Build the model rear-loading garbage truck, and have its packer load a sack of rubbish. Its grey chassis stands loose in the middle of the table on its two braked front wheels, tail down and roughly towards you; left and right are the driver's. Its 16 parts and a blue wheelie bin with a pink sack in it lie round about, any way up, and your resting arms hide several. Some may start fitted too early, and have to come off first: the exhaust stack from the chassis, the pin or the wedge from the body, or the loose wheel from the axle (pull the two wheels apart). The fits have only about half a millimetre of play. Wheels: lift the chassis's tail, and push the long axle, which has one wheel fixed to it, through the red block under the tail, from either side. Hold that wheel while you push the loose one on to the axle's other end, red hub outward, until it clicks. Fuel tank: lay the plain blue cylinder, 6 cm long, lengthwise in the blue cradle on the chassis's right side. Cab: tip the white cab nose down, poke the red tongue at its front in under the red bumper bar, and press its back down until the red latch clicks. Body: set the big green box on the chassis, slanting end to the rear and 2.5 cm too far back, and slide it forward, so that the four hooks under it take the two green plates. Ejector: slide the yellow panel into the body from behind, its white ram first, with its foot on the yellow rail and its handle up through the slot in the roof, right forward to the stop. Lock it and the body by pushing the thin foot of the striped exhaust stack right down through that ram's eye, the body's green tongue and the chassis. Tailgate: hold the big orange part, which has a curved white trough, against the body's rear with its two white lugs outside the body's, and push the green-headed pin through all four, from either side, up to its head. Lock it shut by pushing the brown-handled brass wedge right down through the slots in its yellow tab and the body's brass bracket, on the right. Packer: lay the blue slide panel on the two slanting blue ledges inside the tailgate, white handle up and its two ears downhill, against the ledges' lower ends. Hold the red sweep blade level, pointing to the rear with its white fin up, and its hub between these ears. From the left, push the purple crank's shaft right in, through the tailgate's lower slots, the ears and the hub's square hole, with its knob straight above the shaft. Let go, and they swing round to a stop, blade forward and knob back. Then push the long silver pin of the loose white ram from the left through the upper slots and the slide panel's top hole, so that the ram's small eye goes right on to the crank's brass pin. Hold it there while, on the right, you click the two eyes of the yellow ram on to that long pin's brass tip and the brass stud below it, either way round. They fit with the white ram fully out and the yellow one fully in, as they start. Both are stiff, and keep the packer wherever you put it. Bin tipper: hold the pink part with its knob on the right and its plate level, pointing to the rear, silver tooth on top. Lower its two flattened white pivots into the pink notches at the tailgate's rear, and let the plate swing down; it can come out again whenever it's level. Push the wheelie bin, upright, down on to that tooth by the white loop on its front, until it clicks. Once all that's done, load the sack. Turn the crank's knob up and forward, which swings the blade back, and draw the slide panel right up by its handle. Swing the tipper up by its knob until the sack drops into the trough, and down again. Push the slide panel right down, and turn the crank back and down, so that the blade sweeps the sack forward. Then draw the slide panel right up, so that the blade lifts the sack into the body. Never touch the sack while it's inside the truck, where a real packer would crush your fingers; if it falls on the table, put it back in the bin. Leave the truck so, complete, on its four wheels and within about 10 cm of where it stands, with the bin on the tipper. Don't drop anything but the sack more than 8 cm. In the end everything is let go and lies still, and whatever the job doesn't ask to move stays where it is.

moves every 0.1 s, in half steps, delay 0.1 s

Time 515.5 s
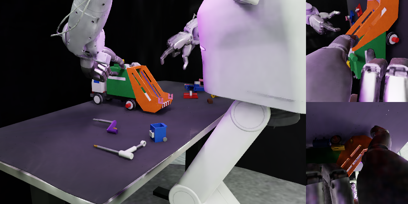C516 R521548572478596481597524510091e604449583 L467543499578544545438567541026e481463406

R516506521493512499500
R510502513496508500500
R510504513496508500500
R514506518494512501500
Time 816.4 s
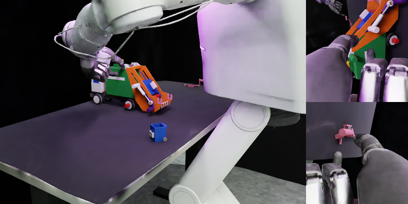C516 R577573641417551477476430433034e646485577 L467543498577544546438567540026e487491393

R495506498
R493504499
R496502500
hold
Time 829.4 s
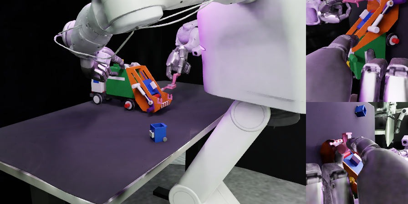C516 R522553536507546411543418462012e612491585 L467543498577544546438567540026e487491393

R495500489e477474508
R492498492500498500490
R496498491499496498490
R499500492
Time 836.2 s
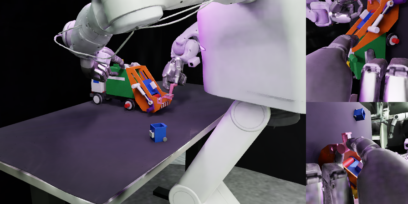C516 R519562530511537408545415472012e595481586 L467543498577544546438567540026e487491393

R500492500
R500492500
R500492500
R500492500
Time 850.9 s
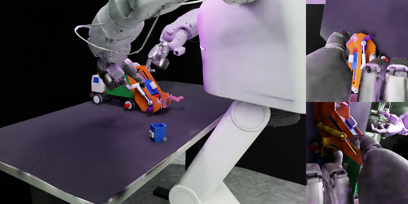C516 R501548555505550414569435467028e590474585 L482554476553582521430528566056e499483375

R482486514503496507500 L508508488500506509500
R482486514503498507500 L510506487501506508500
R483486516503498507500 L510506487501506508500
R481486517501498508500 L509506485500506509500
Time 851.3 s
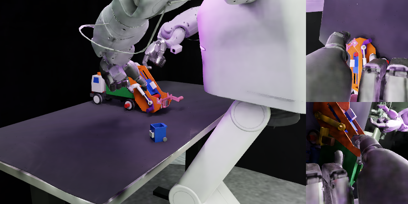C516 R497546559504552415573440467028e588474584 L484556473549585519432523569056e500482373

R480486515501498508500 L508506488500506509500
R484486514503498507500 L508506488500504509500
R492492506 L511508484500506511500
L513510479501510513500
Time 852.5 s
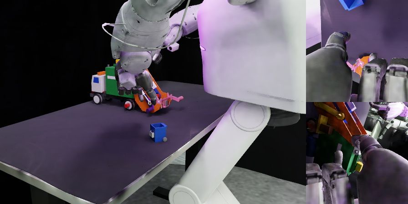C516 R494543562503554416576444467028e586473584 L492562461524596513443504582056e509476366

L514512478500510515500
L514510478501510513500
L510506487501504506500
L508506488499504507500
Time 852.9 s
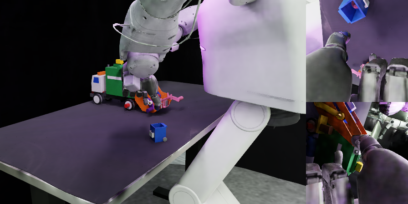C516 R494543562503554416576444467028e586473584 L495564458516598512447499585056e512473364

L509508485500508511500
L511508484500506511500
L510506487500506509500
L508506488501506508500
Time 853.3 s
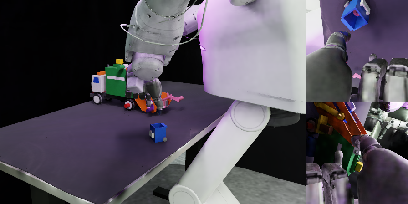C516 R494543562503554416576444467028e586473584 L497565455509599511452495588056e513472363

L509506490501504508500
L507504490500502504500
L505504491500504504500
L506504493501504506500
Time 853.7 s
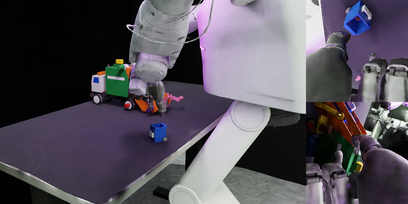C516 R494543562503554416576444467028e586473584 L498566453505599511455492589056e514470363

L506504493500504504500
L506504493500504504500
L504504494
L504502494500502504500
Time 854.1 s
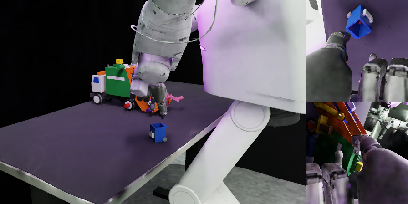C516 R494543562503554416576444467028e586473584 L499567451502599512458490590056e515470362

L504502494
L504502494500502504500
L504504494
L505504496502502504500
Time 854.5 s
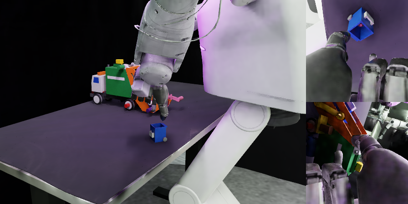C516 R494543562503554416576444467028e586473584 L500568450499599511459489591057e516469362

L505502496500504504500
L504502494
L504504494500502504500
L504504494
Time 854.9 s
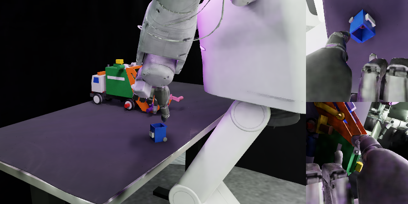C516 R494543562503554416576444467028e586473584 L501568449496599511462488592057e516468362

L503502497
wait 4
L500502500
L500506500
L500508500
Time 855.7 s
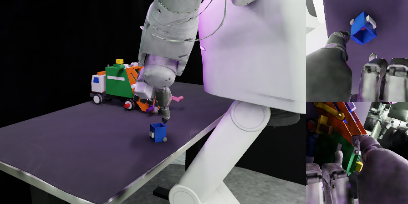C516 R494543562503554416576444467028e586473584 L501569448496599511462488592057e516468362

L501508502
L501506502
L500506500
L500508500
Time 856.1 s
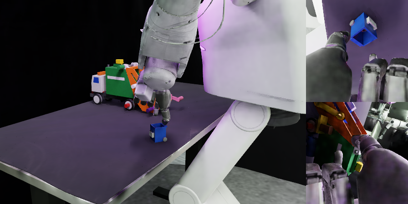C516 R494543562503554416576444467028e586473584 L501570449496599511462488592057e515469362

L501508502
L501506502
L501506502
L500508500
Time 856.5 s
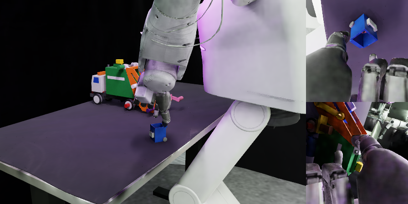C516 R494543562503554416576444467028e586473584 L501572449496599511462488592057e514470363

L500508500
L500506500
L501506502
L501508502498500501500
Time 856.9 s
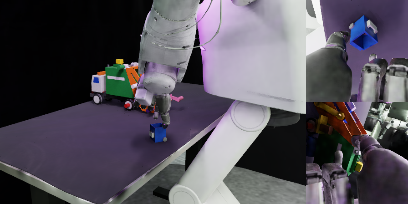C516 R494543562503554416576444467028e586473584 L501573449496599511462488592057e513471363

L500508500
L500508500
L498508501
L499506503
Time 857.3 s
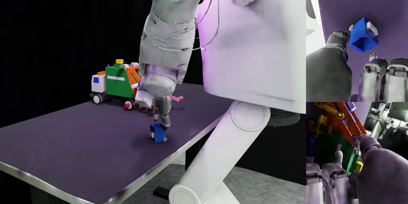C516 R494543562503554416576444467029e586473584 L501575449495599511462488592057e512472364

L501506502
L500508500
L500508500
L500506500
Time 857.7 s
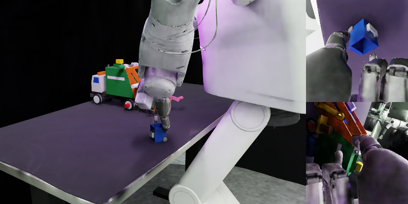C516 R494543562503554416576444467029e586473584 L501576449495599511462488592057e511473364

L500506500
L501506502
L501508502
L500508500
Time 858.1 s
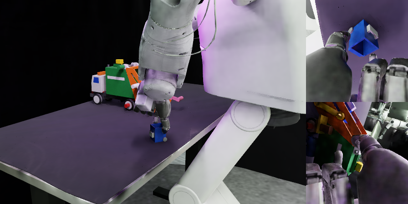C516 R494543562503554416576444467029e586473584 L501578449495599511462488592057e511474365

hold
hold
hold
hold
L500500500500500500460
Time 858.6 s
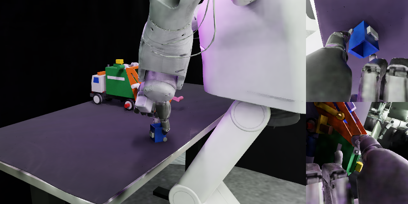C516 R494543562503554416576444467029e586473584 L501578449495599511462488592057e510475365

L500500500500500500460
L500500500500500500467
L500500500500500500467
L500500500500500500467
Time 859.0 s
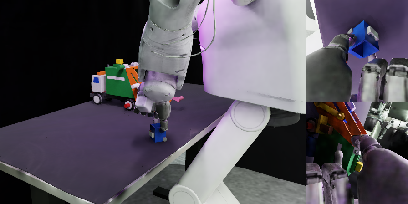C516 R494543562503554416576444467029e586473584 L501578449495599511462488592035e511474365

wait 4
L500480500
L500460500
L500468511500504500490
L503484521500510500490
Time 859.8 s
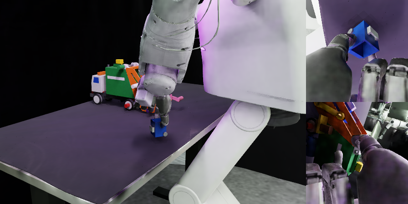C516 R494543562503554416576444467029e586473584 L501573450495599511463489592035e512472364

L505488526500512500490
L505488526501510502490
L505488526501510502490
L505490522500510500490
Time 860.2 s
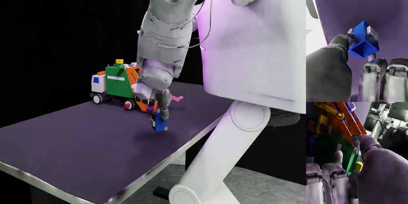C516 R494543562503554416576444467029e586473584 L502570456496599511471488595035e511474365

L505492522500510500490
L507496525500510500490
L506496528500512500490
L506496528500512500490
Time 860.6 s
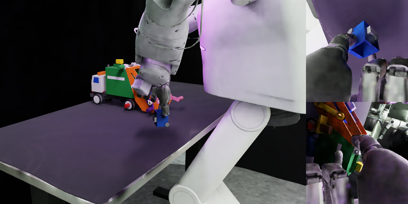C516 R494543562503554416576444467029e586473584 L504569461497599511478488597035e508477366

L506496528500512500490
L506496528500512500490
L504498520501508502490
L504498520501508502490
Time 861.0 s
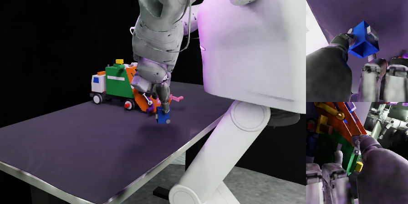C516 R494543562503554416576444467029e586473584 L505569466497599512486488598035e505480369

L506496524500510500490
L506496528500512500490
L506496528500512500490
L506496528500512500490
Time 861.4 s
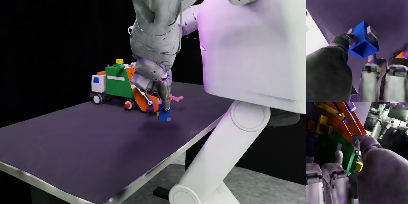C516 R494543562503554416576444467029e586473584 L506568471498599512494488599035e502484372

L506496528500512500490
L504496520500508500490
L504496518501508502490
L504498524501512502490
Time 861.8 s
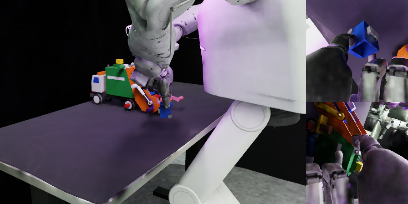C516 R494543562503554416576444467029e586473584 L508568476499599512501488599035e499487376

L506496528502512499490
L508496527500512500490
L506496528500512500490
L506496528500512500490
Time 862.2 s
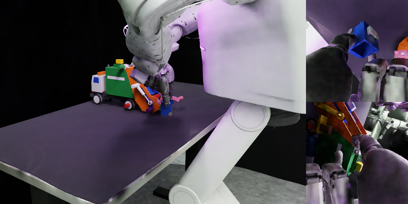C516 R494543562503554416576444467029e586473584 L509567482500599512510488599035e495489380

L504496520500508500490
L504496520500508500490e480496524
L506498524500510500490e476494530
L504494529503512501490
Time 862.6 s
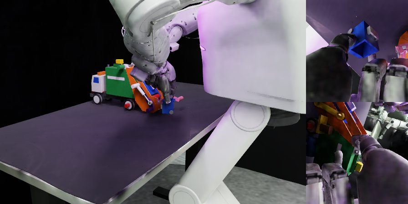C516 R494543562503554416576444467029e586473584 L510567486501599512517488598035e492491385

L506494528500512500490
L506496528500512500490
L507496530501512502490
L504496520501508502490e481484530
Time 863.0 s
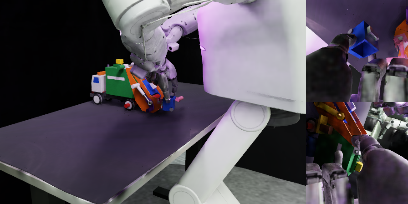C516 R494543562503554416576444467029e586473584 L511566492502599512526488596035e488491392

L504496520500508500490e477478532
L503494527500510500490
L508496527500512500490
L507496525500512500490
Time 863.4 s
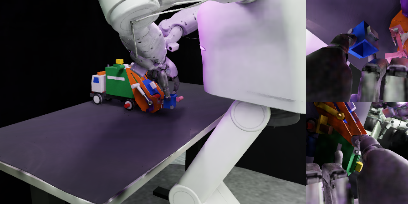C516 R494543562503554416576444467029e586473584 L513565497502599512533488594035e484489399

L507496525502512499490e479478542
L506496524502510499490e480470544
L502494523501508502490
L504496520501508502490
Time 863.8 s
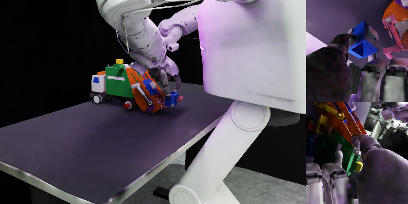C516 R494543562503554416576444467029e586473584 L514565502503599512539487591035e481486407

L505496517500508500490
L505496515500506500490e489472533
L504498514500506500490e488466536
L499496513501506502490
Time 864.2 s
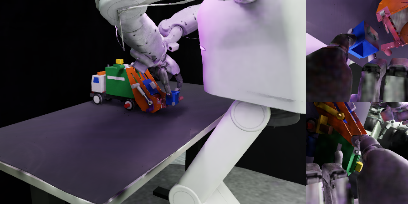C516 R494543562503554416576444467029e586473584 L515564505504599512544487589035e479484412

L503498512
L502498510500504500490
L501498508e495474528
L501498508500504500490e494468531
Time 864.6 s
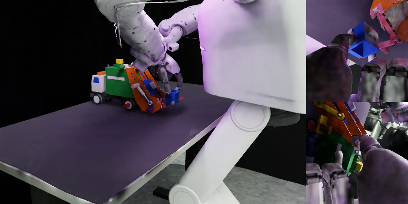C516 R494543562503554416576444467029e586473584 L515564507504599512546487588035e478482416

L500496511
L501498508500504500490
L501498506
L503498507500504500490e499480522
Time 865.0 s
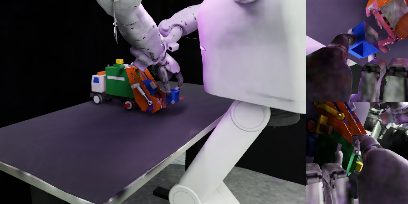C516 R494543562503554416576444467029e586473584 L515564508504599512549487586035e478478421

L503498507e498476525
L500498509500504500490
L501498508
L503498507500502500490
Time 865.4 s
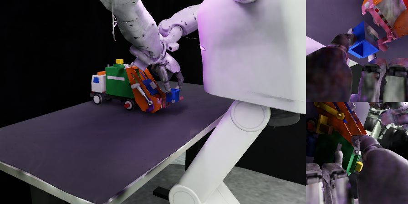C516 R494543562503554416576444467029e586473584 L516564510504599512551487585035e477475424

L503498507500504500490e500484520
L502500505e500480520
L499498503
hold
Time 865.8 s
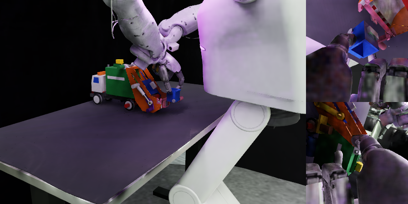C516 R494543562503554416576444467029e586473584 L516563511505599512552487584035e477474427

hold
hold
hold
R489496496505500502517
R479492492510500507517
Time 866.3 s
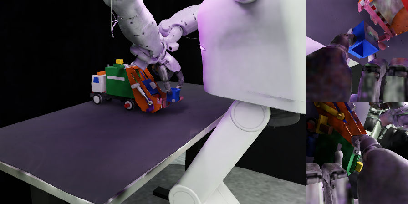C516 R493543561502555417576445466036e586473584 L516563511505599512552487584035e477473427

R475490489513500510509
R475492489515500509500
R481492491510500507500
R481492491510502507500
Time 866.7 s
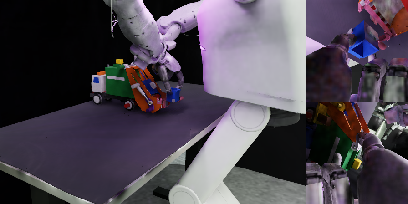C516 R488541559499562422579453461044e585471583 L516563511505599512552487584035e477473427

R479492492513502510500
R475490489515500509500
R475492489515500509500
R481492491510500507500
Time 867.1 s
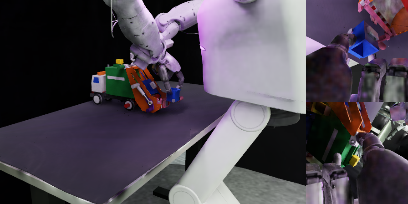C516 R483540557494570429582462456044e584470583 L516563511505599512552487584035e477473427

R482492493510502507500
R476492491512502508500
R475492489515500509500
R475490489515500509500
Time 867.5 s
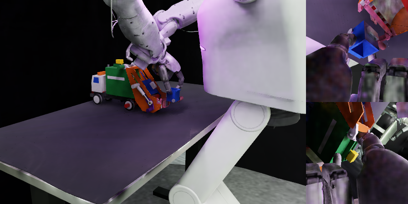C516 R479538555489575435583471453044e582469582 L516563511505599512552487584035e477473427

R481492491510500507500
R483494492510500507500
R482494493511502506500
R481492491510502507500
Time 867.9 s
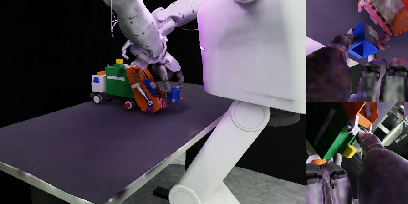C516 R475537554485579440584478450044e580467581 L516563511505599512552487584035e477473427

R483494492510500507500
R486494493509500505500
R486494493507500506500
R489496494506500504500
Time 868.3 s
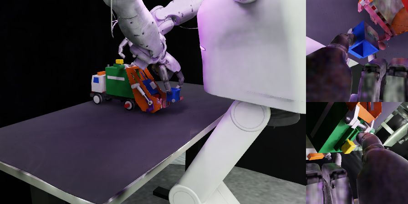C516 R471535552481582446585486449044e578466580 L516563511505599512552487584035e477473427

R489496496506500504500
R489496496506500504500
R492498497505502502500
R492498497505502502500
